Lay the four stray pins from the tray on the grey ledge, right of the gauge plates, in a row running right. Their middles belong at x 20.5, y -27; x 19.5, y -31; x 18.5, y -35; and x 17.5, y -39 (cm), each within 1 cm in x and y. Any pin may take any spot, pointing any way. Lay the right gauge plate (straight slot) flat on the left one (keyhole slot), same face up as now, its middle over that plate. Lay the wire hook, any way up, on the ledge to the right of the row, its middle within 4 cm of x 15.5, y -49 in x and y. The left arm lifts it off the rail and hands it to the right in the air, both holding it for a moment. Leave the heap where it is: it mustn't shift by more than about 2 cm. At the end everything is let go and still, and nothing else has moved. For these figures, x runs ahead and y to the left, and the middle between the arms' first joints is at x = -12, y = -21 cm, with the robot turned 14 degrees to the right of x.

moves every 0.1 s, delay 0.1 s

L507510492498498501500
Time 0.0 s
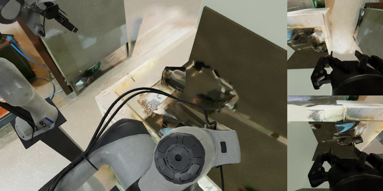C559 R544646297536587535431500573088e422606207 L417650435534588533433498575088e316606324

L514520483497496502500
L522529475495494503500
L521525478496494502500
L524526477495494501492
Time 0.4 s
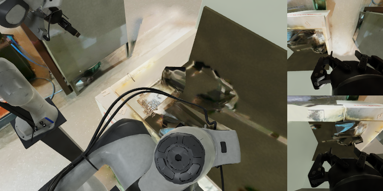C559 R544646297536587535431500573088e422606207 L420655431530590531431498572088e317605324

L526527476495494501492
L529530472494493501494
L525525477495494501500
L526526476495494501500
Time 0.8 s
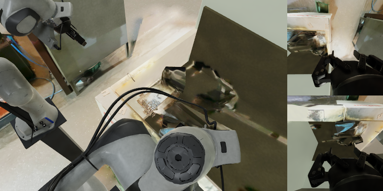C559 R544646297536587535431500573088e422606207 L426664423524593528427499568079e320602326

L527527475495494501500
L529530472494493501500
L525525476495494500500
L525526476495494501492
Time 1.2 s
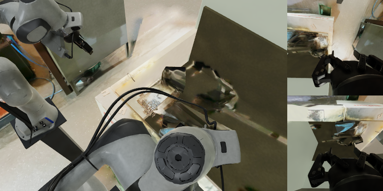C559 R544646297536587535431500573088e422606207 L432672417520595525423500564079e324598328

L526528475495493501492
L529531471494493501494
L525526476495494501500
L526527475495494501500
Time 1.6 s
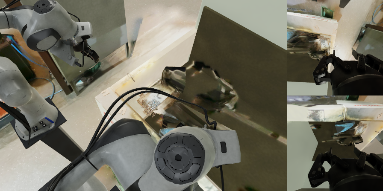C559 R544646297536587535431500573088e422606207 L437679411517596523420500559071e328594331

L527528474495493501500
L530530471494493501500
L526524475495494501500
L528524474494494501492
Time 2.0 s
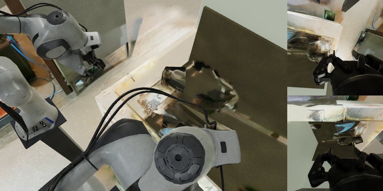C559 R544646297536587535431500573088e422606207 L442688405513597520416500555071e334589335

L530525473494493501492
L533528470493493502494
L529523474494494501500
L530525474493494501500
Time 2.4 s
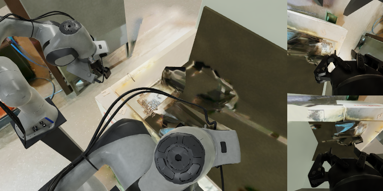C559 R544646297536587535431500573088e422606207 L447696398510598517413500550063e343585340

L531527473493493501500
L532530470493492502500
L528524475494494502500
L529526476494493502492
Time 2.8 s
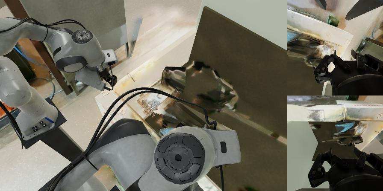C559 R544646297536587535431500573088e422606207 L454705389506599511410500544063e354581347

L530527477494493502492
L532530475494492502494
L528525480495494501500
L527528481495494501500
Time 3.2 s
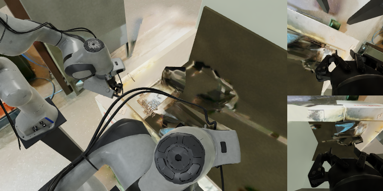C559 R544646297536587535431500573088e422606207 L459712383503600507408500539055e364579353

L527532483495494501500
L526535482495494502500
L524531484496495501500
L521530487496496501500
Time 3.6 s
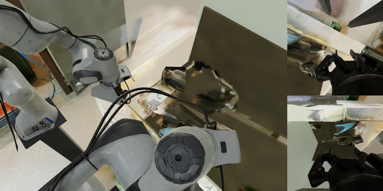C559 R544646297536587535431500573088e422606207 L464721378501600504406499535055e376579362

L517527491497497500500
L514524494498498499500
L513521496
L511517497499498499500
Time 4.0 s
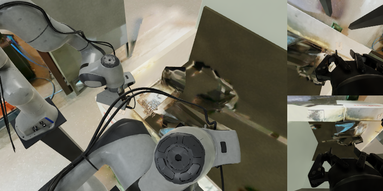C559 R544646297536587535431500573088e422606207 L466729376499600502406499533055e385582371

L510513499
L510511499
L510509499
L510509498
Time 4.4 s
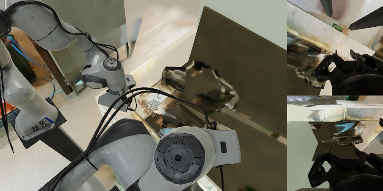C559 R544646297536587535431500573088e422606207 L467734375499600501405499532055e390584376

L509508497
L509506497
L509503497
L508500498
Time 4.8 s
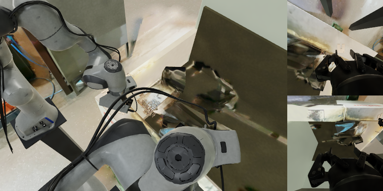C559 R544646297536587535431500573087e422606207 L467737375499600500405499532055e392585378

L508499499
L508498499
L507498499
L507498499
L507498499
L507498499
L507498499
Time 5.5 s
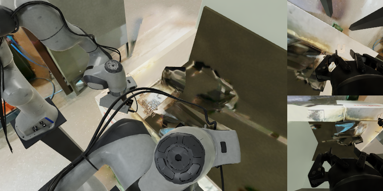C559 R544646297536587535431500573087e422606207 L468737375499600500405499532055e393585379

L506498499
L504499500
L502500500
hold
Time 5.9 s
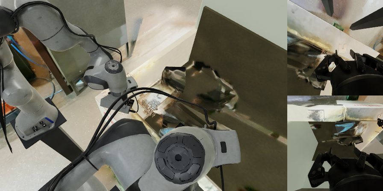C559 R544646297536587535431500573087e422606207 L469736375500600501405500531055e393585379

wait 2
L500503500
L500506499
L500506499
L500508498499500500500
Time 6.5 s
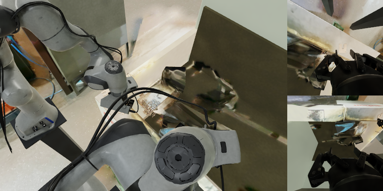C559 R544646297536587535431500573087e422606207 L469737375500600501405500531055e393586379

L500508497
L500507498
L500508498499501500500
L501508498
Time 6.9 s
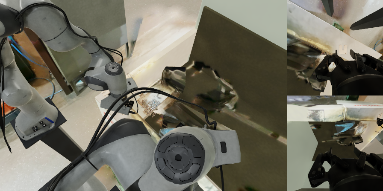C559 R544646297536587535431500573087e422606207 L469739374500600500405500532055e395587380

L501507498
L501506498
L501506498
L501505499
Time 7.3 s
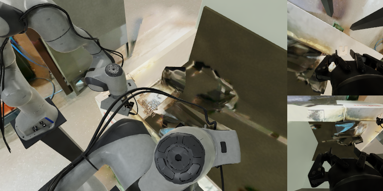C559 R544646297536587535431500573087e422606207 L469741374500600500405500532055e397588381

L501505500
L501504500
L501504500
L501502500
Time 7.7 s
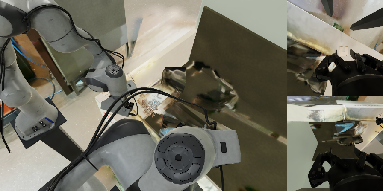C559 R544646297536587535431500573087e422606207 L469743373500600500405500532055e398588382

hold
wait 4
L500501500
L500502500
L500502500500500500460
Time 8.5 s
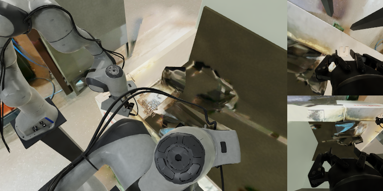C559 R544646297536587535431500573087e422606207 L469743373500600500405500532055e399589382

L500501499500500500460
L500501499500500500460
L498499499500500501460
L498500499500500501466
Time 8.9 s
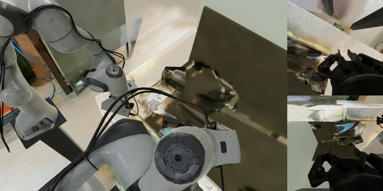C559 R544646297536587535431500573087e422606207 L469743374500600500405500532035e398589382

L498500499500500501466
L498500499500500501466
L498500499
L498500499
L498500499
L498500499
L498500499
L498500499
L498500499
L498500499
L498500500
L498500500
L498500500
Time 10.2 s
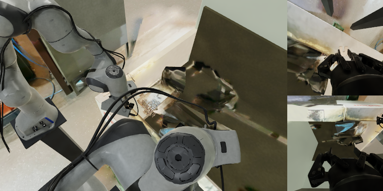C559 R544646297536587535431500573087e422606207 L469743373500600500405500533035e399589382

L498500500
L498500500
hold
hold
hold
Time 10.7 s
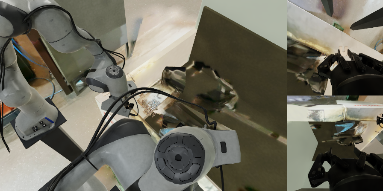C559 R544646297536587535431500573087e422606207 L469743373500600500405500532035e398588382

hold
L492485507500499500490
L486470515500497500490
L477470527500495499490
L470473541502494498490
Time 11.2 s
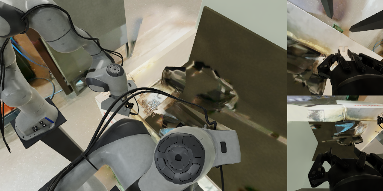C559 R544646297536587535431500573087e422606207 L468741373498600497404499529035e396587381

L467481546504494498490
L464487546504493498490
L466490544504493498490
L469491541503494497490
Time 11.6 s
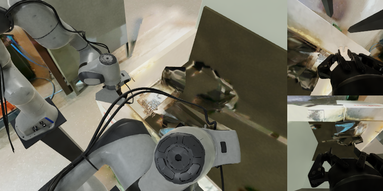C559 R544646297536587535431500573087e422606207 L458737383497600497402498521035e388583377

L470491543504493496490
L472491543504493496490
L475491541504494496490
L481492535504496495490
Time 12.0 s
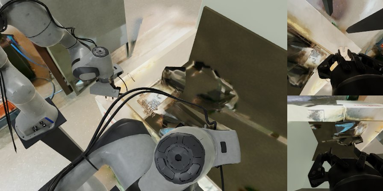C559 R544646297536587535431500573087e422606207 L449737393496600496401496513035e383581375

L486497529504497495490
L490501525504498495490
L492504522504499496490
L494504520504499496490
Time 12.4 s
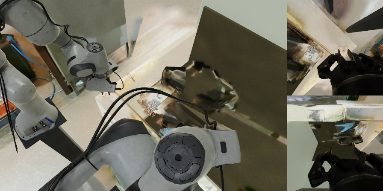C559 R544646297536587535431500573087e422606207 L443737399497600497400497507035e381581375

L497505518504500496490
L499505515503499496490
L502506512502500497490
L503508510502500497490
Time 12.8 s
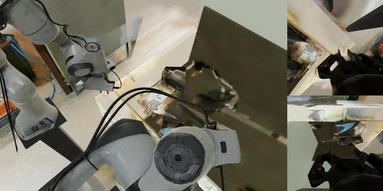C559 R544646297536587535431500573087e422606207 L441738401497600498400497507035e382581376

L505509509502500496490
L506508508502499496490
L507506508502499496490
L507503507502500496490
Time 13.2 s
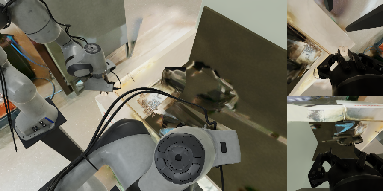C559 R544646297536587535431500573087e422606207 L440741402496600498400497507035e383582379

L508501507502500496490
L508499507502500496490
L508499508502500496490
L508499508502500496490
L508499508502500496490
L508499507502500496490
L508499507502500496490
L508499507502500496490
L508499507502500496490
L508499507502500496490
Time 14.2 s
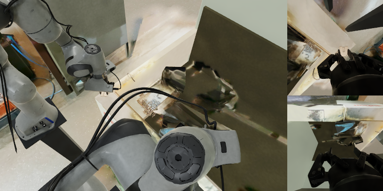C559 R544646297536587535431500573087e422606207 L441741402497600498400497507035e383582380

L507499506502500497490
L504500504
L502500502
hold
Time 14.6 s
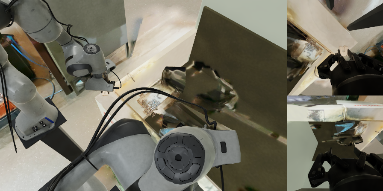C559 R544646297536587535431500573087e422606207 L442741404499600500400499507035e383582380

hold
hold
hold
L501500500500500500515
L501500500500500500515
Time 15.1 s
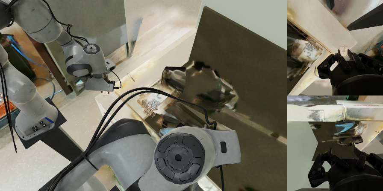C559 R544646297536587535431500573087e422606207 L442741404500600500400500507035e383582381

L501500500500500500515
L501500500500500500508
hold
hold
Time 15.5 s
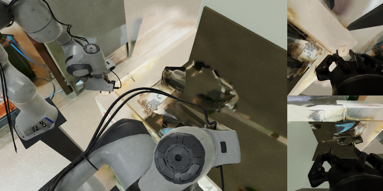C559 R544646297536587535431500573087e422606207 L442741404500600500400500507050e383582379

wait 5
L504479502500498500500
L506458505500497500500
L515455514500491500500
L520457524501487501500
L516469523502488501500
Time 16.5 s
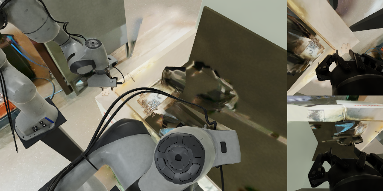C559 R544646297536587535431500573087e422606207 L447734406501600499400501500050e381581376

L519482525500484502500
L523490526499481503500
L519495521498484503500
L525498523497483502495
